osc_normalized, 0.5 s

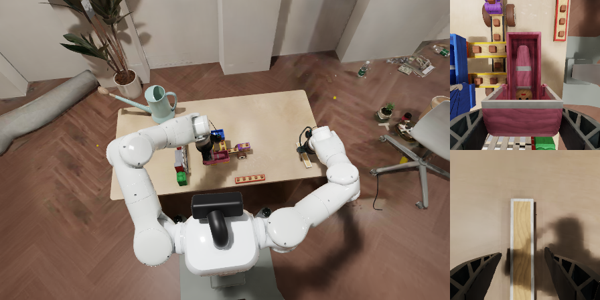R 476 -477 46, 25 4 -97, 19 -98 0, 50. L 431 49 198, 2 -10 -100, -99 -11 -1, 61. Camera -138 -21 1304, 46 -1 -89, -6 -100 -2

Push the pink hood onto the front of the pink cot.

[0.000, 0.000, 0.000, 0.000, 0.000, 0.000, -0.26, -0.001, -0.002, -0.065, 0.000, 0.000, 0.000, 0.52]
